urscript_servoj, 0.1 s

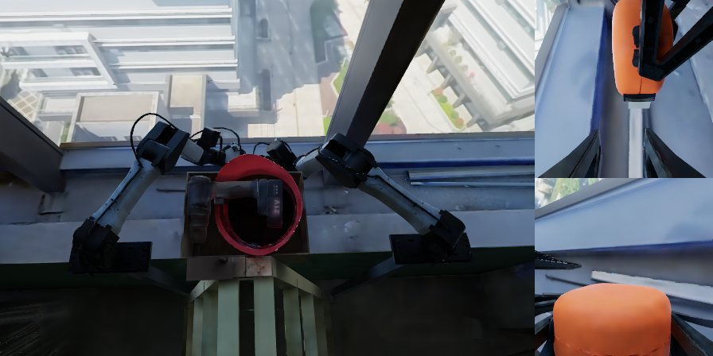R joints 48 178 111 18 -4 57, 381 15 177, 37 52 -77, 0 -83 -56, 75. L joints -27 184 110 17 45 50, 403 93 160, 2 -80 -60, -100 -1 -3, 34. Camera -176 23 1351, 40 -2 -92, -3 -100 1
servoj([0.8459, 3.1152, 1.9295, 0.3063, -0.0701, 0.9865]) # right
rq_move(59) # right
servoj([-0.4671, 3.2146, 1.9150, 0.2933, 0.7820, 0.8702]) # left
rq_move(166) # left

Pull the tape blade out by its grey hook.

rq_move(71) # right
servoj([-0.4725, 3.2317, 1.9127, 0.2855, 0.7928, 0.8511]) # left
rq_move(168) # left
